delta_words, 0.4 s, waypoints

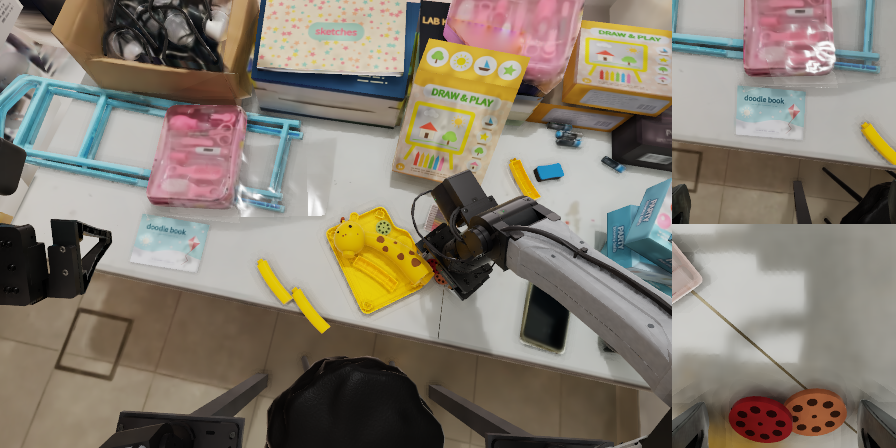R 198 645 105, -7 100 -6, 60 0 -80, 74. L -290 346 89, 1 88 48, 100 2 -5, 98. Camera 659, 1 96 28, 100 -1 0

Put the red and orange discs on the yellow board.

R right 2 down 4 near 4 tipaway 0 close 4 L right 0
